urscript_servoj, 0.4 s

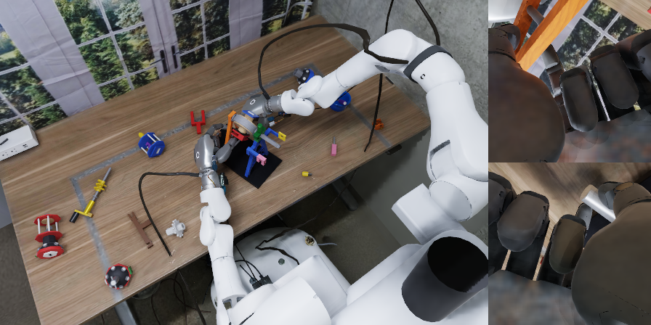R joints 46 -32 -152 -89 22 -3 -19, 599 -131 30, 5 -1 -100, -97 -24 -5, 13, tips -53 -143 232, -54 -165 234, -24 -130 145, -1 -129 144, 15 -131 138. L joints 56 8 19 -80 24 -20 9, 570 -34 134, 27 -93 -26, 96 27 1, 24, tips -54 152 221, -54 184 220, -26 152 124, -7 162 127, 13 158 114. Camera -15 290 1093, 42 -27 -87, -54 -84 0
servoj([0.7972, -0.5519, -2.6573, -1.5473, 0.3836, -0.0604, -0.3332]) # right
rq_move(221) # right
set_thumb([-0.053, -0.143, 0.232]) # right
set_index([-0.054, -0.165, 0.234]) # right
set_middle([-0.024, -0.130, 0.145]) # right
set_ring([-0.001, -0.129, 0.144]) # right
set_little([0.015, -0.131, 0.138]) # right
servoj([0.9720, 0.1476, 0.3357, -1.4044, 0.4156, -0.3516, 0.1624]) # left
rq_move(191) # left
set_thumb([-0.054, 0.152, 0.221]) # left
set_index([-0.054, 0.184, 0.220]) # left
set_middle([-0.026, 0.152, 0.124]) # left
set_ring([-0.007, 0.162, 0.127]) # left
set_little([0.013, 0.158, 0.114]) # left

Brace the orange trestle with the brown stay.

servoj([0.7993, -0.5516, -2.6581, -1.5557, 0.3847, -0.0659, -0.3355]) # right
rq_move(177) # right
set_thumb([-0.058, -0.136, 0.235]) # right
set_index([-0.056, -0.170, 0.235]) # right
rq_move(183) # left
set_thumb([-0.054, 0.152, 0.220]) # left
set_index([-0.054, 0.183, 0.220]) # left
